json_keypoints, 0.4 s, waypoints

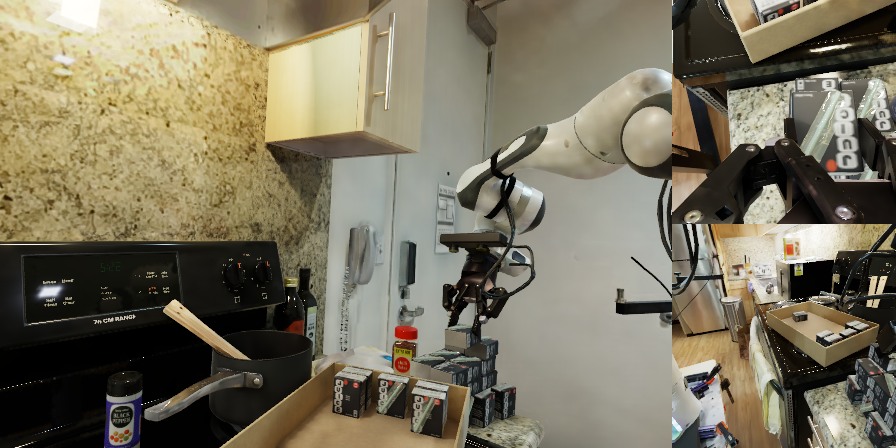R 473 -323 128, 12 58 -81, 95 -31 -9, 48. Camera 330 532 325, 46 -89 0, -89 -46 5
{"arm": {"points": [458.6, -392.6, 224.7, 440.8, -312.4, 130.8, 505.2, -333.8, 125.0]}}

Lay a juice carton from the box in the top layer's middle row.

{"arm": {"points": [453.7, -406.5, 192.6, 442.2, -328.5, 97.8, 495.9, -346.3, 93.6]}}
